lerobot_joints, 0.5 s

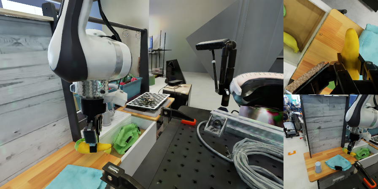R joints -7 47 6 -118 12 163 -49, 537 15 74, -4 14 -99, -58 80 14, 24. Camera 220 266 373, 47 -83 -31, -87 -50 0
{"j1.pos": -6.7, "j2.pos": 47.4, "j3.pos": 6.3, "j4.pos": -117.9, "j5.pos": 11.8, "j6.pos": 162.6, "j7.pos": -49.5, "grip.pos": 28}

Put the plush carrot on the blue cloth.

{"j1.pos": -0.1, "j2.pos": 47.5, "j3.pos": 7.0, "j4.pos": -119.9, "j5.pos": 9.7, "j6.pos": 165.5, "j7.pos": -48.5, "grip.pos": 0}
